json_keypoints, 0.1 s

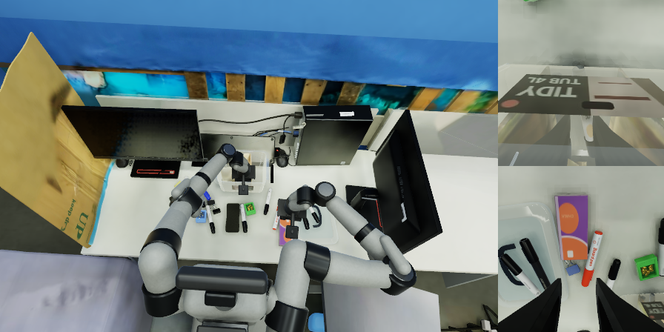R 311 -192 181, 0 1 -100, 4 100 1, 29. L 528 -8 56, 4 -1 -100, -5 100 -1, 19. Camera -107 -45 1202, 53 1 -85, 5 -100 2
{"right": {"points": [310.4, -192.4, 300.9, 310.0, -216.2, 180.8, 311.8, -167.0, 181.1]}, "left": {"points": [523.6, -7.3, 175.8, 527.3, 11.0, 55.6, 529.4, -27.9, 56.1]}}

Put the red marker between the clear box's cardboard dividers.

{"right": {"points": [310.4, -192.4, 300.9, 310.1, -214.2, 180.8, 311.8, -168.9, 181.1]}, "left": {"points": [523.7, -7.3, 175.9, 527.4, 10.8, 55.8, 529.5, -27.6, 56.2]}}
